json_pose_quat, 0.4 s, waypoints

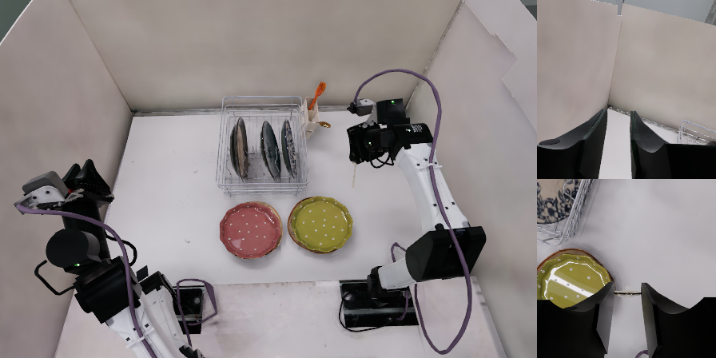R 349 -257 245, 56 25 -79, 39 -92 -1, 29. L 179 370 468, 90 33 30, 28 -94 18, 22. Camera -163 12 968, 52 -1 -86, -3 -100 -1
{"right": {"position": [0.349, -0.257, 0.245], "rotation": [0.068, -0.927, -0.189, -0.318], "gripper": 0.029}, "left": {"position": [0.179, 0.370, 0.468], "rotation": [0.063, -0.571, -0.158, -0.803], "gripper": 0.022}}

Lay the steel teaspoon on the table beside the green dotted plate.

{"right": {"position": [0.304, -0.288, 0.149], "rotation": [0.017, -0.998, -0.057, -0.021], "gripper": 0.000}}
